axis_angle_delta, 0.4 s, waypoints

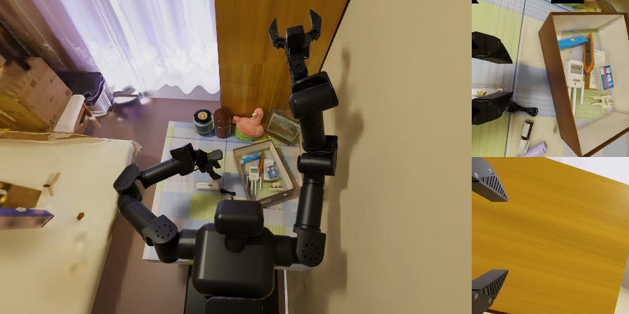R 708 -151 893, 99 10 13, 6 -96 27, 108. L 447 109 124, 11 -40 -91, -99 -14 -6, 50. Camera -119 11 1429, 45 0 -89, 5 -100 2

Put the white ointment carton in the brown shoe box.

right position: 0.0 0.0 0.0; rotation: -0.12 -0.99 0.03 0.1
left position: -4.6 6.6 -3.2; rotation: -0.25 0.57 -0.78 6.0; gripper: 5.2
